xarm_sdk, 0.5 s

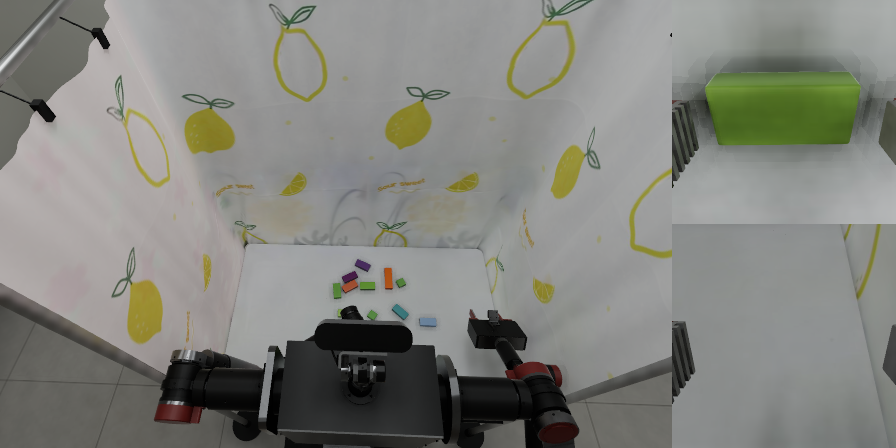R 309 -415 153, 77 -2 -63, -2 -100 1, 70. L 201 22 30, -13 0 -99, 1 -100 0, 70. Camera -142 24 1337, 56 4 -83, 4 -100 -2
right.set_servo_cartesian([308.8, -414.6, 153.2, 178.8, -50.6, -0.1])
right.set_gripper_position(850)
left.set_servo_cartesian([201.1, 21.7, 29.9, 179.9, 7.3, 0.5])
left.set_gripper_position(850)

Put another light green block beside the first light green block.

right.set_servo_cartesian([308.9, -414.3, 153.4, 178.9, -50.6, -0.2])
left.set_servo_cartesian([201.1, 24.2, 17.0, 180.2, 7.3, 0.6])
left.set_gripper_position(573)
